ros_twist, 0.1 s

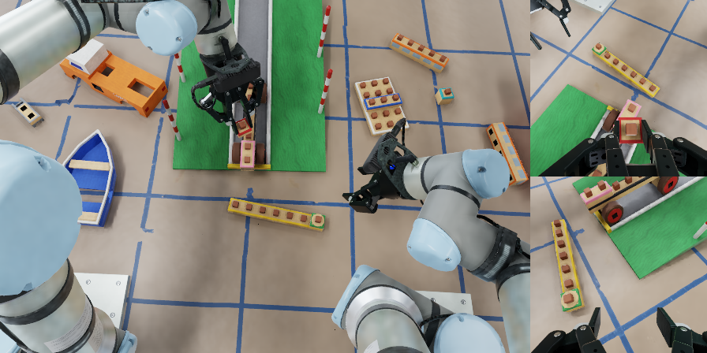R 333 -233 89, 26 46 -85, 87 -50 0, 71. L 423 17 164, -41 -24 -88, -51 86 0, 31. Camera -4 -44 900, 39 1 -92, 5 -100 1

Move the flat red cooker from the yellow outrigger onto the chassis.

right_twist: {linear: {x: 0.018, y: -0.051, z: 0.005}, angular: {x: -0.05, y: 0.03, z: -0.12}}
right_gripper: {position: 0.071}
left_twist: {linear: {x: 0.024, y: -0.002, z: 0.007}, angular: {x: 0.02, y: -0.02, z: -0.16}}
left_gripper: {position: 0.000}
